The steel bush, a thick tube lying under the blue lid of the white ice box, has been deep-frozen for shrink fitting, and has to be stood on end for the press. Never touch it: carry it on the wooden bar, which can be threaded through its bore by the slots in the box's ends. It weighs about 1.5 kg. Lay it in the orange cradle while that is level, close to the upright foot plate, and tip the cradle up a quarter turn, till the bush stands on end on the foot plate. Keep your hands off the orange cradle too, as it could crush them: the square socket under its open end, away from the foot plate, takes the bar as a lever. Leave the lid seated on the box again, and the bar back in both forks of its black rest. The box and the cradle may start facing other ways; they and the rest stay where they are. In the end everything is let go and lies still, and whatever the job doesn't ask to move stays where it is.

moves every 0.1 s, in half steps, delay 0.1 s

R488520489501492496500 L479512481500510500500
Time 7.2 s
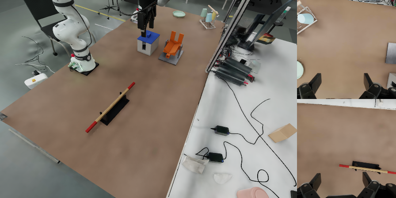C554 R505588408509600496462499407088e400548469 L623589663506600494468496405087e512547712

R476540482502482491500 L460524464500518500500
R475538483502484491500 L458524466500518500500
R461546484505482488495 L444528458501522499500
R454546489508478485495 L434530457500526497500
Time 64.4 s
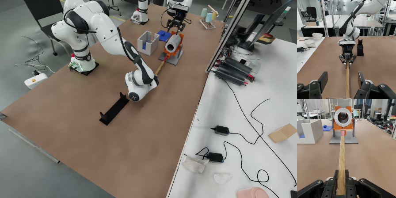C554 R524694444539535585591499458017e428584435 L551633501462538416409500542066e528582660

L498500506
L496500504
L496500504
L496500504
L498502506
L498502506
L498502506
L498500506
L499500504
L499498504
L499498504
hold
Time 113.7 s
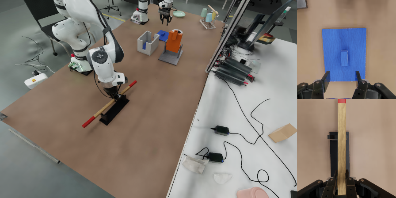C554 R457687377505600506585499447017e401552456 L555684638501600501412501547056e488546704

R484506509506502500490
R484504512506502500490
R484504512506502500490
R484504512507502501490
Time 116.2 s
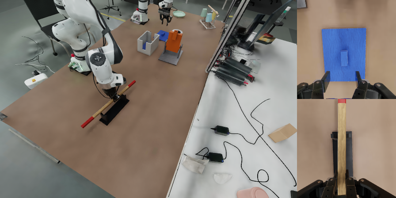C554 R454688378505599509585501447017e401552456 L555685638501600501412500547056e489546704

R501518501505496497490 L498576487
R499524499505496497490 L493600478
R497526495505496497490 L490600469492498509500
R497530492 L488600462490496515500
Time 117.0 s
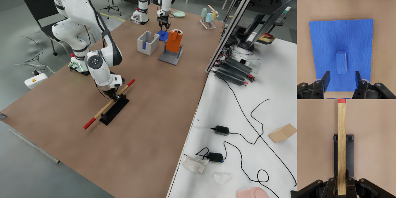C554 R454691380508599513586499450017e402553455 L555705640505600504412502547056e515549703

R502530486 L492546466493498507500
R503528484 L494536468493498507500
R503530481 L494526471495498506500
R504534480 L495520472495498506500
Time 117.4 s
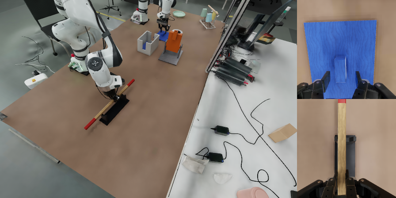C554 R454692380508599514587500450017e403554454 L555709639503600503412501547056e522552702

R504532480 L497516476493498505500
R504536480 L497514476493498505500
R504536480 L496514478495498506500
R504534480 L496514478495498506500
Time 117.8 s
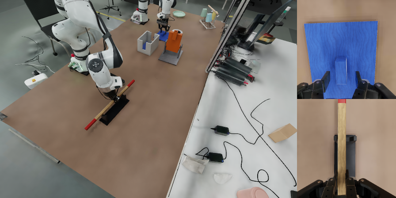C554 R454694380508599514587500450017e404554453 L555709638504600503412502547056e523552702

R504528480 L496514480495498506500
R504524480 L495512485496498504500
R504520480 L497508492
R504518480 L501504499
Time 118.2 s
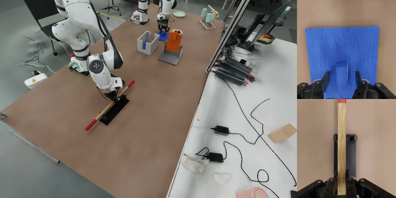C554 R454696380508599514587500450017e405555452 L554711636501600501411501547056e526553702

R504518480 L504498501
R503516481 L504496504
R503514487 L503496505
R502508491 L503496505
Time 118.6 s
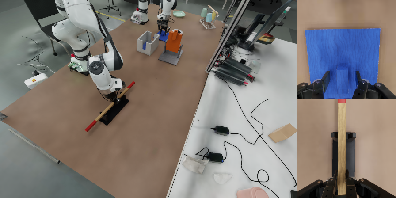C554 R454697379508599513586500450017e405556451 L554711635501600501411500546056e528554701

R503502497 L502496504
L502496504
L499496504
L499496504
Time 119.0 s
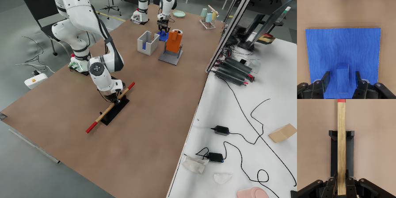C554 R455698378508599513587500450017e406556450 L554711635501600501411500546056e528554701

L499496504
L499496504
L499496504
L499496504
L499496504
L499496504
L500496503
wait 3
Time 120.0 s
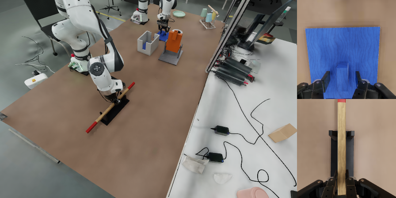C554 R455698378508599513587500450017e406556450 L554711636501600501411501546056e527554702

hold
hold
hold
R499500501501500501531 L499502499499500501460
R499500501501500501531 L499502499499500501460
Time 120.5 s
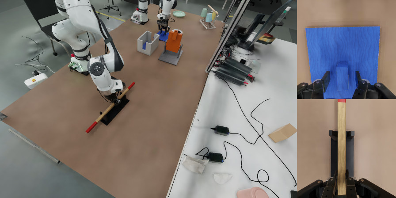C554 R455698378508599513587500450017e406556450 L554711636502600501411501546056e527554702

R499500501501500501531 L499502499499500501460
R499500501501500501520 L499502499499500501460
R499500501501500501507 L499502499500500500474
L499502499500500500476
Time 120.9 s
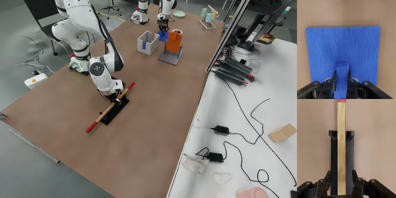C554 R455698378508599513587500450048e406556450 L555711636502600501411501546023e527554702

L499502499500500500476
L499502499500500500476
hold
hold
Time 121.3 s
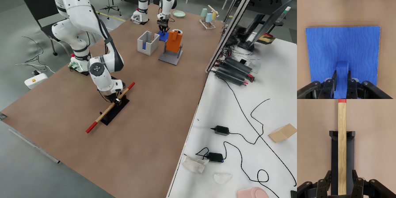C554 R455698378508599514587500450048e406556450 L554711636502600501411501546023e527554702

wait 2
L499472499
L499442499
L500438500
L509418514504504496490
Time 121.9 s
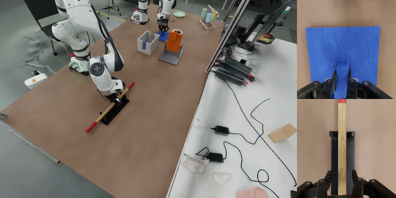C554 R455698378508599514586500450048e406556450 L553707633499600498411500545023e522552702

L513408522505504494490
L514396523507504493490
L516412525508504491490
R499486499 L513408522508504491490
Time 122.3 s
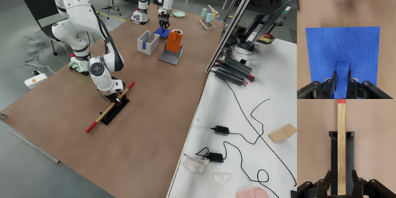C554 R455698378508599514586500450048e406556450 L553697633497600498411499545023e509548703

R499472499 L508402515505504494490
R499460499 L503394505504504496490
R499460501 L503406500
R498428506 L490390475
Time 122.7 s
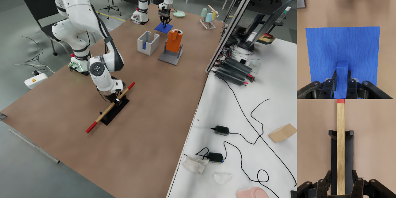C554 R455696377507599514586501450048e405556451 L554686637500600501411500545023e490546703

R498400509 L473376455
R498390511 L458398430
R499392513 L448424417496504502490
R500404516 L441454410
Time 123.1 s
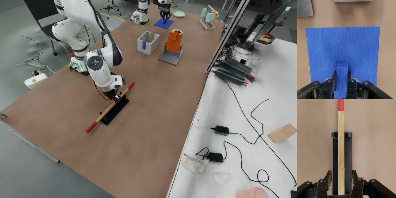C554 R455685376507599514586502450048e401553454 L552673632503600502411502546023e479546705

R498432514 L450474427498502506490
R499448513 L449484425499502507490
R499456510 L448488417498500509490
R501458508 L442490406498500509490
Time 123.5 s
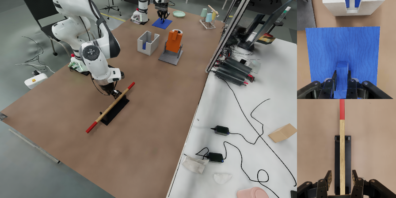C554 R454674377507599514586501449048e396550458 L545669622505600501411504546023e477547705

R501464508 L454492416499502510490
R501472508 L456492413499502510490
R501480511 L458492409499502510490
R501486511 L454492401498502511490
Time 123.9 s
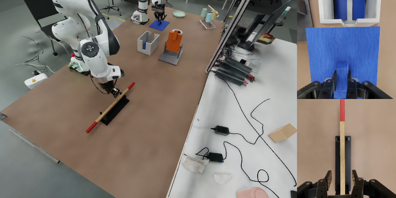C554 R454671377507599514586501449048e395549459 L537670613506600502411504546023e481547703

R501488511 L461490412498502511490
R499490510 L459490408497500513490
R499490510 L459490405497500513490
R499490510 L451490398497500513490
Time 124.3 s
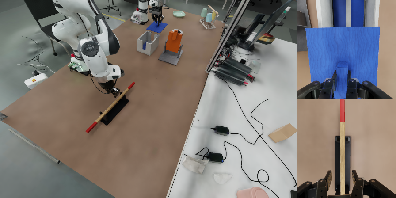C554 R455670377507599514586501450048e395549460 L531670603507600502411505546023e491546701

R499492510 L455488412497500516490
R498496509 L451490411497500516490
R498500506 L452492409498500514490
R497502503 L450492405501500511490
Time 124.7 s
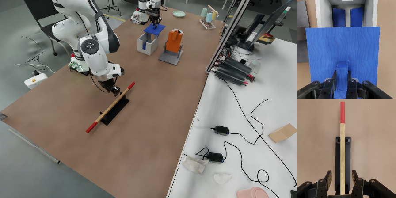C554 R455669378508599514587500450048e394549461 L524670592506600500412505546023e507548697

L460492419502500510490
R500504497 L461496417502500510490
R501502496 L467498420503498508490
R501502496 L470498422502498507490
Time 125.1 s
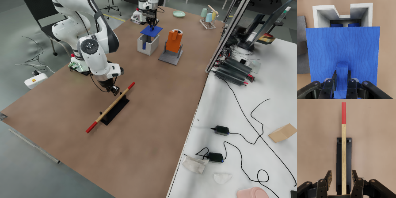C554 R454669378507599514586501450048e394548461 L516670581504600499412504547023e516553691

R501502496 L473500431503498505490
R501502496 L481500443503498505490
R501502496 L492510458503498505490
R501502496 L499516467503498505490
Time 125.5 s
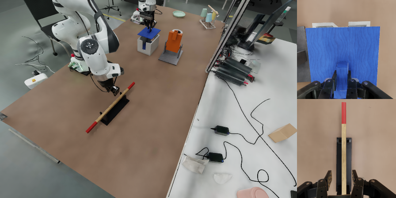C554 R454669378508599514586501450048e394548461 L511670573503600499412503547023e520557685

R503502497 L506520476
L506520478
L504518477
L504516477
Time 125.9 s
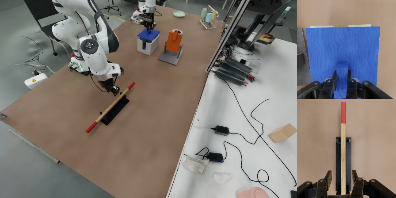C554 R454669378508599514586500450048e394548461 L510673572502600500411502546023e521559682

L503516476
L504514477
L504510477
L506506478
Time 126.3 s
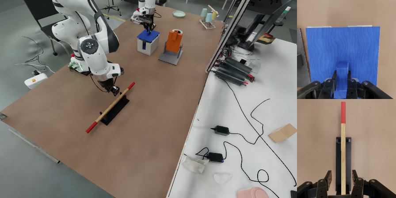C554 R454669378508599514586500450048e394548461 L509675571502600501411501546023e522560680

L507502480
L509500481
L509500481
L506502484
